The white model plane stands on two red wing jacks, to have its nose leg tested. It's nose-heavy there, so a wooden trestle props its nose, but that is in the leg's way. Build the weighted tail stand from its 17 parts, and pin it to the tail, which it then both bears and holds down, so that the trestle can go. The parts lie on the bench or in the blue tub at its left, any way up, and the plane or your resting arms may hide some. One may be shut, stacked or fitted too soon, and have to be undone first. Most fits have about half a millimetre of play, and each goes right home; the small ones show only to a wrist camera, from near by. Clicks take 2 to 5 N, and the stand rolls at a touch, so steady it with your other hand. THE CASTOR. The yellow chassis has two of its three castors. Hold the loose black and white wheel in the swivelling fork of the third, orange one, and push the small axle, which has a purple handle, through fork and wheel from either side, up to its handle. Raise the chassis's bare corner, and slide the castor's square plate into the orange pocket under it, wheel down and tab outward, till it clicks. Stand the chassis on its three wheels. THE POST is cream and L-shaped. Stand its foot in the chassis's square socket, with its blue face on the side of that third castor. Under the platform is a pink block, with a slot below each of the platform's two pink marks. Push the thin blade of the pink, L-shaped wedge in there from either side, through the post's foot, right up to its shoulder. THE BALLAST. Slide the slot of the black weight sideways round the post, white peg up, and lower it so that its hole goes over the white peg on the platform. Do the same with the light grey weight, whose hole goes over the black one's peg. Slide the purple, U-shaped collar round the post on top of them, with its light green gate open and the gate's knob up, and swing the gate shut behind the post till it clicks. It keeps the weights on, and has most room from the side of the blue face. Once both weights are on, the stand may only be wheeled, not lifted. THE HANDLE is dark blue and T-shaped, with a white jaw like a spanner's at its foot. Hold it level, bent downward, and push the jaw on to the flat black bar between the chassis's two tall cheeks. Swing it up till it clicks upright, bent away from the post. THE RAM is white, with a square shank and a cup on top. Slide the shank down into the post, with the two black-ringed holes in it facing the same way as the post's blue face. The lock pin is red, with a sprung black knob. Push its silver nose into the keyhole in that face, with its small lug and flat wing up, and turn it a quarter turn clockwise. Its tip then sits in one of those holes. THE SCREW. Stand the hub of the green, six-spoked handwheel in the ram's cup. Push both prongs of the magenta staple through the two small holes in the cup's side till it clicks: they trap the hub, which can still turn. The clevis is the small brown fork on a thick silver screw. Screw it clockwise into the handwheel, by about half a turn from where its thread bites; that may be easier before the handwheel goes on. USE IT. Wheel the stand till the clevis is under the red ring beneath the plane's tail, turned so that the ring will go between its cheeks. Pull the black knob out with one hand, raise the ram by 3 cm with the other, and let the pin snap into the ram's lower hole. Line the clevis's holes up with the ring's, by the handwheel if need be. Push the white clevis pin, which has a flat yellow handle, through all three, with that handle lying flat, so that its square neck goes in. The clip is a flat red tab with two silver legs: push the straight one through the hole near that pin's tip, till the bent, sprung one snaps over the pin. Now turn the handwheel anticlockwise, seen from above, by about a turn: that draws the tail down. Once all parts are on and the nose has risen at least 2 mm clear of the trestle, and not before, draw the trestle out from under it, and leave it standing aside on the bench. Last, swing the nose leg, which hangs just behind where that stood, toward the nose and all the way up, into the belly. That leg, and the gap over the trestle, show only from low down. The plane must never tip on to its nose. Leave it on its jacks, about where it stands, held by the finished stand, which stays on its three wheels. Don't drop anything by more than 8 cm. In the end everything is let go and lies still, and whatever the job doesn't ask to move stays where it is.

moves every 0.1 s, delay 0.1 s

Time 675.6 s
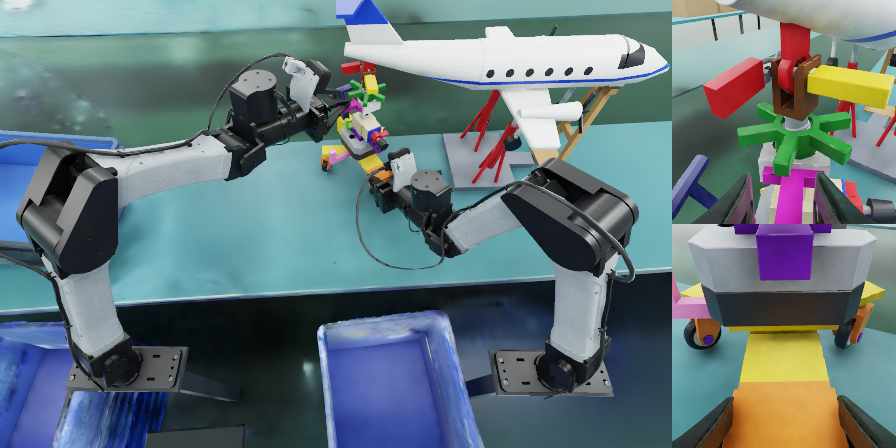C560 R524665380453527584587500549050 L504619390579512561561500421031

hold
hold
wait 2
L505501501500508500500
L511501502500517500500
L515502505500522501500
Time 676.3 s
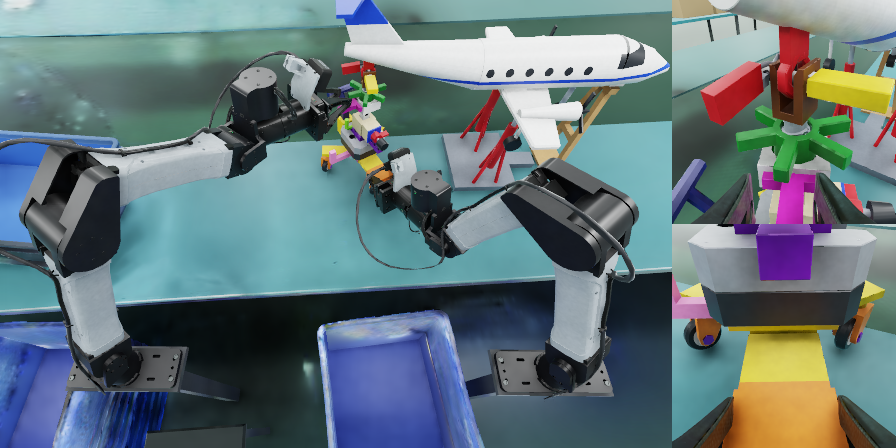C560 R524665380453527584587500549050 L505619391581512558558500419031

L518503505501524501500
L517500497501519500484
L514499490501513499484
L509498489501507500483
L506498494501503500490
